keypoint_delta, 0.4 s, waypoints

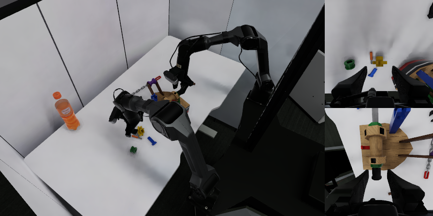R 79 803 760, -7 98 -17, -65 9 75, 46. L -118 868 580, 15 98 12, 27 -16 95, 67. Camera 937, 0 78 62, 100 0 0

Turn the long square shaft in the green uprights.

R561474524398507564398437560 L499500500502500504500501495
